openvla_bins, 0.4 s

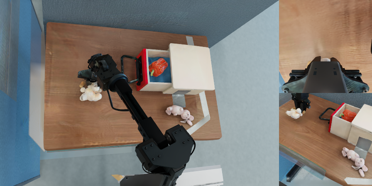R -136 -33 744, -32 26 91, 95 15 29, 21. Camera 766, 32 -24 -92

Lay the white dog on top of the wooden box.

213 111 119 137 123 103 0
